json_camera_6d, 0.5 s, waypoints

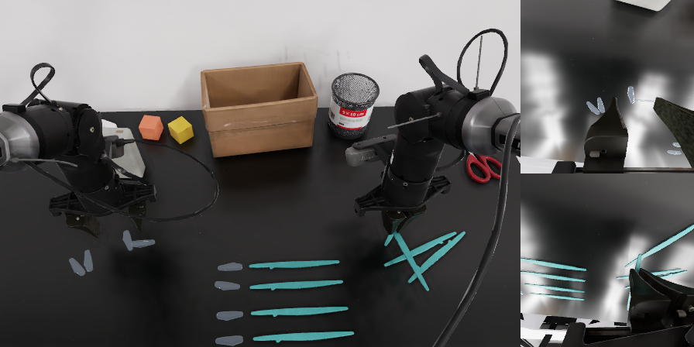R 210 81 625, 5 70 72, 96 -23 16, 6. L -225 81 626, -1 62 79, 98 -14 12, 60. Camera 593, -1 -61 -79
{"right": {"position": [0.210, 0.081, 0.625], "rotation": [-0.280, -0.678, 0.680, 0.959, -0.234, 0.163], "gripper": 0.006}, "left": {"position": [-0.225, 0.081, 0.626], "rotation": [-0.181, -0.775, 0.605, 0.983, -0.139, 0.116], "gripper": 0.060}}

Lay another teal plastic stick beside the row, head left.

{"right": {"position": [0.208, 0.074, 0.622], "rotation": [-0.276, -0.686, 0.673, 0.960, -0.225, 0.164], "gripper": 0.000}, "left": {"position": [-0.223, 0.079, 0.624], "rotation": [-0.414, -0.718, 0.559, 0.910, -0.335, 0.244], "gripper": 0.060}}
